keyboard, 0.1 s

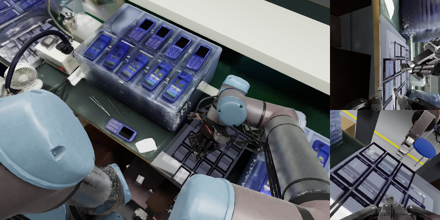R 112 809 233, -35 79 -51, -93 -35 9, 0. L 58 804 100, 52 46 72, 28 -89 37, 20. Camera 834, 0 88 47, 100 0 0

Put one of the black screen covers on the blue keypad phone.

R> x1 L> d4 f3 w1
